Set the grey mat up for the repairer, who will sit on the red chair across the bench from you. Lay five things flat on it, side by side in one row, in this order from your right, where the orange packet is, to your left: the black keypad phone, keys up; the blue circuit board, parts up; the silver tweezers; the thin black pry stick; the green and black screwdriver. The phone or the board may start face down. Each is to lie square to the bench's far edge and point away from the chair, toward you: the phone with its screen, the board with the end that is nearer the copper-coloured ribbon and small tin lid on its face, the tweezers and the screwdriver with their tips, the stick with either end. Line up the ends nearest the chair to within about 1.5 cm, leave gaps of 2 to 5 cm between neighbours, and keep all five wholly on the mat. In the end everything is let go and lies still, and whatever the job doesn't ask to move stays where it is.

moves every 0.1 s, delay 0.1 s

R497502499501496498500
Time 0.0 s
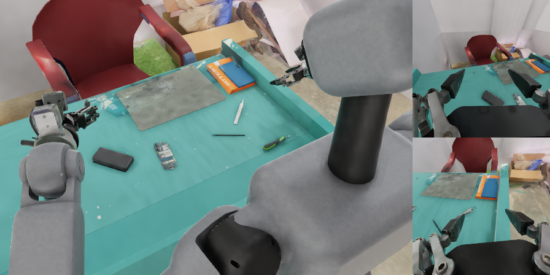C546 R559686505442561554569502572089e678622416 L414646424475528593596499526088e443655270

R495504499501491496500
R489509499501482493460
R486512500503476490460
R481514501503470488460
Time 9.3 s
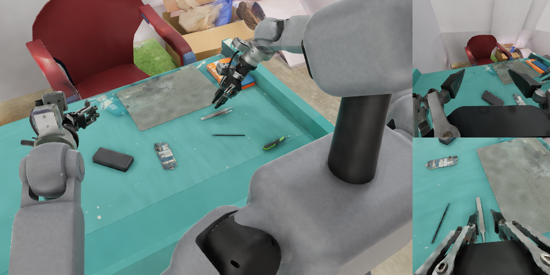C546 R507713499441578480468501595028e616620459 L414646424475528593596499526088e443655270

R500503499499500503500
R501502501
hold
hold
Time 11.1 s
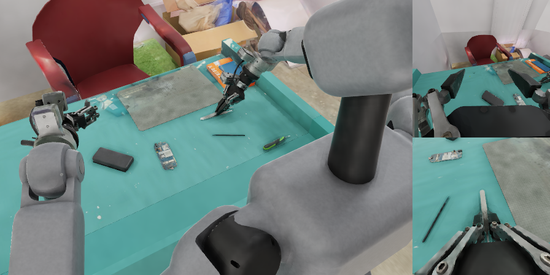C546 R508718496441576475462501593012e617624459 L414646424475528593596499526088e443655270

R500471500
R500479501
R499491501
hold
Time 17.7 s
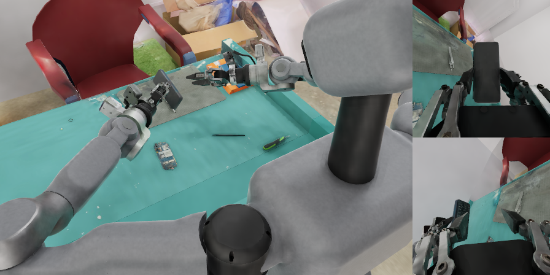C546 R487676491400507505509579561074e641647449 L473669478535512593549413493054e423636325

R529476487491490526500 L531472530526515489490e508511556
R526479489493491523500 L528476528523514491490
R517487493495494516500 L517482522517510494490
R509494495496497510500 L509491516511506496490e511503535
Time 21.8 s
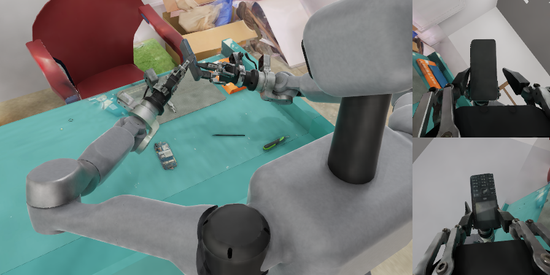C546 R490662485405471493471582549054e638656449 L488656489555472579528418451074e428642349

L497502502e500494503
L498503501
L498502501
L498501500
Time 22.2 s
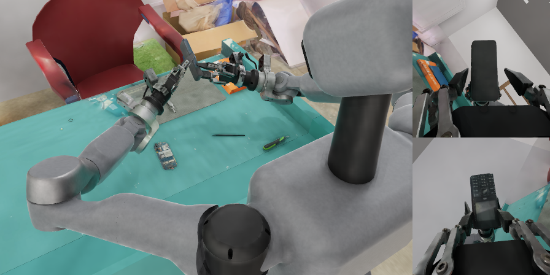C546 R490662485405471493471582549054e638656449 L487657490555472579528418451075e428641350

hold
hold
hold
hold
hold
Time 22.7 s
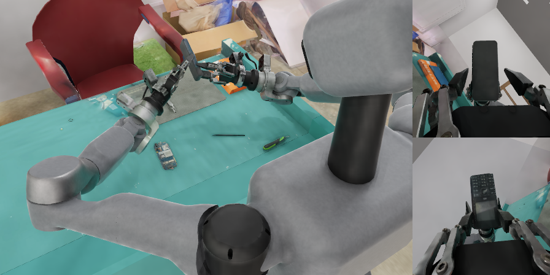C546 R490662485405471492471582549054e638656449 L487657490554472579528418451075e428641349

L497502495
L494503491
L487511481497499503500
L485518474495499506500e491482475
R500505504501502496490 L484527470488497512488e489469466
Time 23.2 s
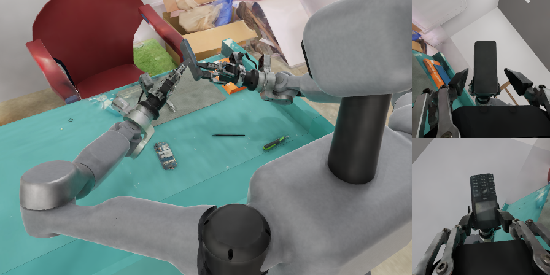C546 R490661485405471492471582549054e639655449 L482661483554476581532417454075e426637343

R501509507502503493490 L488533470483495518488
R503518515504505485490 L492535469479494522490
R504526520505506478490 L496539470476493524500
R507529526506508472490 L498537471476494525500
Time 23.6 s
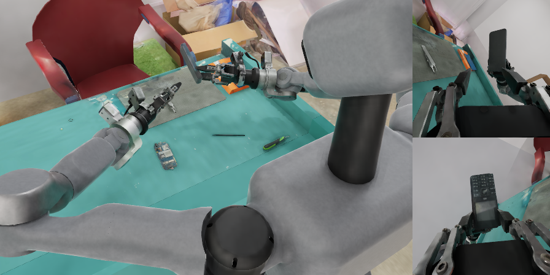C546 R490670490400492498492583555054e641651448 L474678472545518587561422485064e423624329

R507531528507509470490 L498537471476494525500
R506531528508509469490 L496538471476494526500
R505532528508509469490 L496538470476494526500
R504531528508509469490 L497539471476494526500
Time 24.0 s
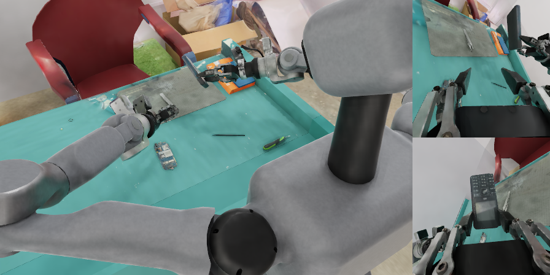C546 R495688505411542516542568560054e640642451 L469697460516565574587456520064e426610331

R502532526507508469490 L497540472475494526500
R502532526507508469490 L497538474477495524500
R503533529507509469490 L496534478480495521500
R502533528507509469490 L496526484487497514500
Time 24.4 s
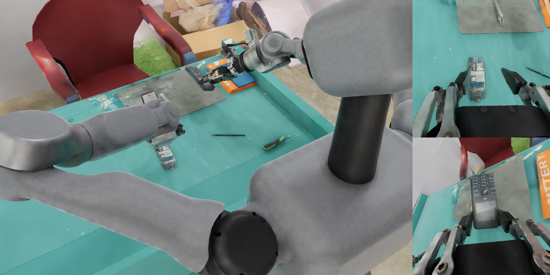C546 R498701515436571530571539558054e628638456 L467711451488584552593491536064e431602344

R501534527507508469490 L498517492492499509500
R500531523506506475490 L496510495496498504500
R500528519505505481490e447487505 L501503499
R503521512502504488490e466487502
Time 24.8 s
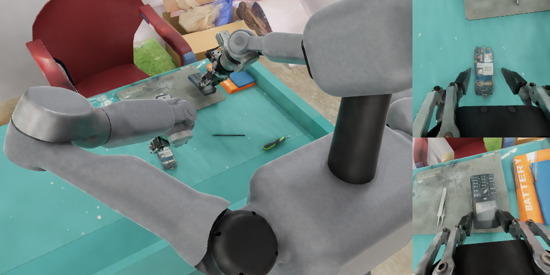C546 R499715524470586541585506552054e607634461 L466715449481586547593500537064e434600352

R502513508502502493490
R502505506501501497490 Le497505498
R501503502 Le497505498
hold
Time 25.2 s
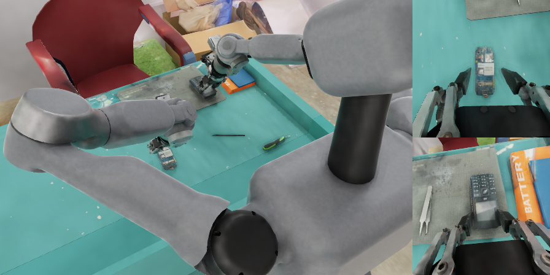C546 R499716526473587543586502551054e601632461 L466715448481586546593500538064e434601352

hold
hold
R500506500
R500510499
R500509499500500500522
